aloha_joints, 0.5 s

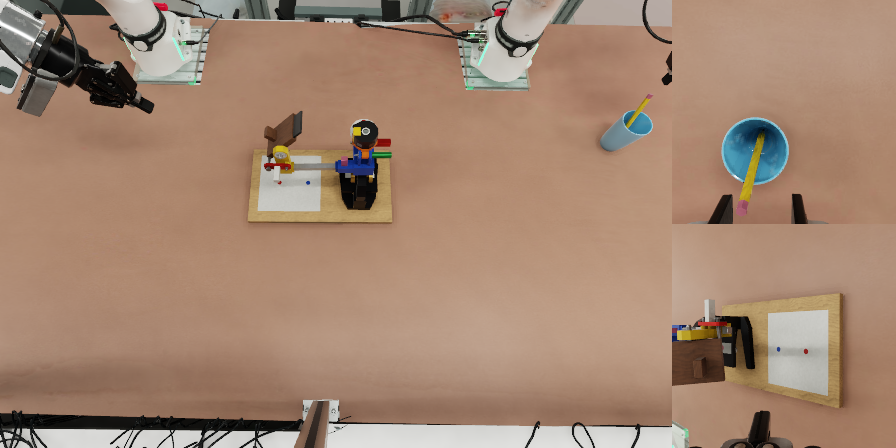R joints 45 -38 -38 -152 25 133 -3, 398 -350 337, 9 67 -73, -1 -74 -68, 0. L joints 56 -31 -3 -157 -9 129 58, 242 808 252, 13 -1 -99, -1 -100 1, 40. Camera 840 27 936, -32 0 -95, -1 100 0
[0.974, -0.543, -0.050, -2.740, -0.149, 2.252, 1.013, 0.45, 0.793, -0.658, -0.662, -2.661, 0.434, 2.324, -0.051, 0.00]

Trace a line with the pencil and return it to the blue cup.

[0.995, -0.496, -0.053, -2.738, -0.120, 2.277, 1.020, 0.45, 0.793, -0.658, -0.662, -2.661, 0.434, 2.324, -0.051, 0.00]
